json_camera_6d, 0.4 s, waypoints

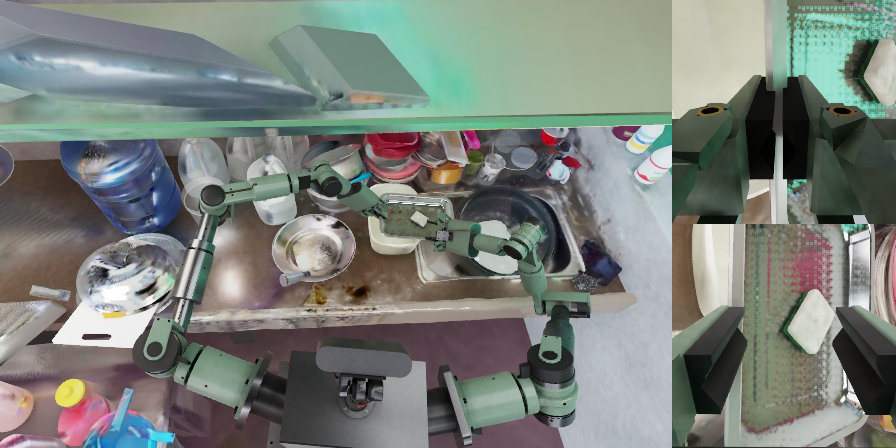R 303 20 1297, -42 -13 90, 6 -99 -12, 45. L 157 -30 1382, 60 37 71, 80 -30 -52, 3. Camera 1449, 2 -52 -85
{"right": {"position": [0.303, 0.020, 1.297], "rotation": [-0.907, 0.001, -0.420, 0.055, -0.991, -0.123], "gripper": 0.045}, "left": {"position": [0.157, -0.030, 1.382], "rotation": [-0.017, -0.880, 0.476, 0.798, -0.299, -0.524], "gripper": 0.003}}

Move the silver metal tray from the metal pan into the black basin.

{"right": {"position": [0.293, 0.039, 1.307], "rotation": [-0.917, -0.024, -0.399, 0.068, -0.993, -0.096], "gripper": 0.046}, "left": {"position": [0.157, -0.027, 1.382], "rotation": [-0.005, -0.880, 0.474, 0.799, -0.289, -0.528], "gripper": 0.000}}
